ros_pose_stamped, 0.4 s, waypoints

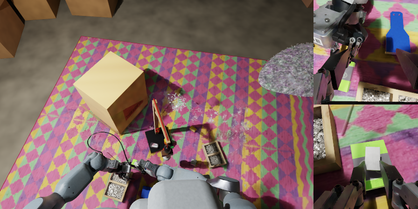R 349 195 50, 34 60 -73, 87 -50 0, 21. L 271 200 173, -10 -63 -77, -99 15 0, 65. Camera 42 43 1476, 48 0 -88, -3 -100 -2
right_pose: {position: {x: 0.3487, y: 0.1954, z: 0.0504}, orientation: {x: -0.803, y: -0.467, z: -0.321, w: 0.185}}
right_gripper: {position: 0.0214}
left_pose: {position: {x: 0.2713, y: 0.2004, z: 0.1735}, orientation: {x: 0.614, y: -0.712, z: 0.221, w: 0.259}}
left_gripper: {position: 0.0647}

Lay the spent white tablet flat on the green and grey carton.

right_pose: {position: {x: 0.3475, y: 0.1966, z: 0.0362}, orientation: {x: -0.801, y: -0.471, z: -0.320, w: 0.186}}
right_gripper: {position: 0.0000}
left_pose: {position: {x: 0.2714, y: 0.2005, z: 0.1730}, orientation: {x: 0.611, y: -0.714, z: 0.221, w: 0.261}}
left_gripper: {position: 0.0653}
